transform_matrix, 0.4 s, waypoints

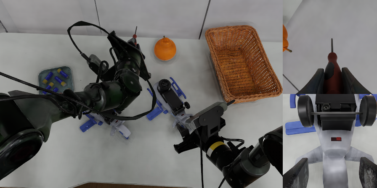R 307 -114 64, 68 47 -56, 57 -82 0, 45. L 482 60 203, 93 -2 -38, 30 63 71, 17. Camera 16 0 761, 48 4 -88, 7 -100 0
right matrix: 0.460 0.570 0.681 0.307 0.323 -0.822 0.470 -0.114 0.827 0.004 -0.562 0.064; gripper: 0.045
left matrix: -0.227 0.301 0.926 0.482 0.775 0.632 -0.016 0.060 -0.590 0.714 -0.377 0.203; gripper: 0.017

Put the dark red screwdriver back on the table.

right matrix: 0.473 0.566 0.675 0.275 0.322 -0.825 0.465 -0.136 0.820 -0.002 -0.572 0.090
left matrix: -0.249 0.273 0.929 0.484 0.766 0.642 0.016 0.065 -0.593 0.716 -0.369 0.201; gripper: 0.000
